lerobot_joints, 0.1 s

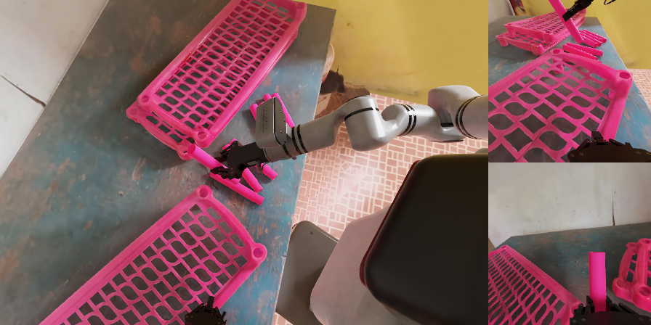R joints 6 107 -121 -120 -158 -50 198, 373 -35 159, 64 53 -55, 52 -83 -20, 22. L joints 15 -109 70 92 106 93 -88, 214 221 54, 29 -66 -70, -92 -40 0, 0. Camera 207 91 743, 19 -27 -94, -82 -57 0
{"right_j1.pos": 5.6, "right_j2.pos": 107.4, "right_j3.pos": -120.5, "right_j4.pos": -119.7, "right_j5.pos": -157.9, "right_j6.pos": -50.3, "right_j7.pos": 198.2, "right_grip.pos": 35, "left_j1.pos": 15.3, "left_j2.pos": -109.3, "left_j3.pos": 70.5, "left_j4.pos": 91.9, "left_j5.pos": 105.5, "left_j6.pos": 92.7, "left_j7.pos": -88.0, "left_grip.pos": 0}

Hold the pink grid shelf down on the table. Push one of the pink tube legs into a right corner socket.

{"right_j1.pos": 2.7, "right_j2.pos": 106.0, "right_j3.pos": -124.5, "right_j4.pos": -115.8, "right_j5.pos": -157.4, "right_j6.pos": -35.1, "right_j7.pos": 192.8, "right_grip.pos": 0, "left_j1.pos": 15.3, "left_j2.pos": -109.4, "left_j3.pos": 70.7, "left_j4.pos": 91.9, "left_j5.pos": 106.3, "left_j6.pos": 92.4, "left_j7.pos": -88.3, "left_grip.pos": 0}
